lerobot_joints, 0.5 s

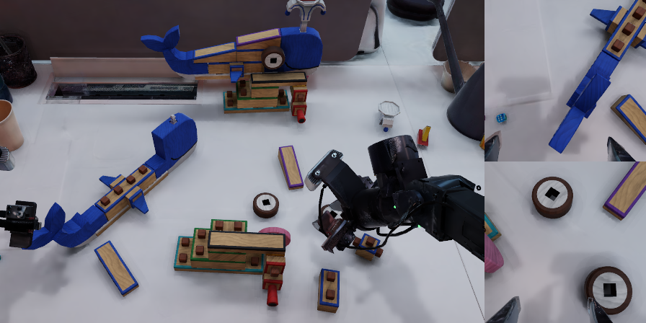R joints 13 98 66 -25 -18 -31, 400 -148 94, 40 43 -81, 76 -65 3, 46. L joints 13 73 60 -41 9 14, 338 347 167, 57 -4 -82, -7 -100 0, 72. Camera 6 2 707, 64 0 -77, 1 -100 1
{"right_j1.pos": 13.4, "right_j2.pos": 98.1, "right_j3.pos": 66.1, "right_j4.pos": -25.1, "right_j5.pos": -18.0, "right_j6.pos": -31.2, "right_grip.pos": 52, "left_j1.pos": 12.8, "left_j2.pos": 72.8, "left_j3.pos": 60.2, "left_j4.pos": -40.6, "left_j5.pos": 9.3, "left_j6.pos": 13.7, "left_grip.pos": 82}

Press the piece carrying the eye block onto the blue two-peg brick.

{"right_j1.pos": 16.7, "right_j2.pos": 106.2, "right_j3.pos": 73.6, "right_j4.pos": -16.3, "right_j5.pos": -8.2, "right_j6.pos": -14.1, "right_grip.pos": 51, "left_j1.pos": 12.8, "left_j2.pos": 72.8, "left_j3.pos": 60.2, "left_j4.pos": -40.6, "left_j5.pos": 9.3, "left_j6.pos": 13.7, "left_grip.pos": 81}
